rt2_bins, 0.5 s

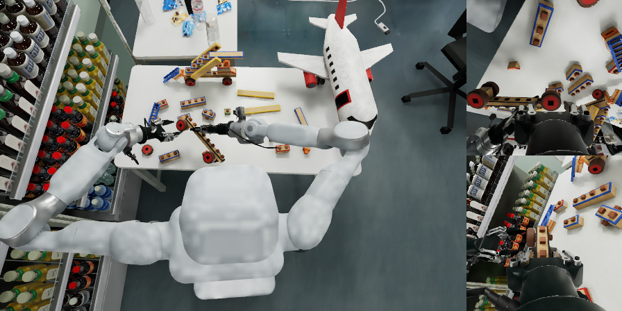R 470 125 140, 22 90 -38, 34 -43 -83, 31. L 472 194 171, 44 -62 -65, 81 59 -1, 62. Camera -27 -25 1216, 32 -1 -95, -6 -100 -1

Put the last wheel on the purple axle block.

0 128 126 126 115 74 152 255 111 149 129 133 171 162 64
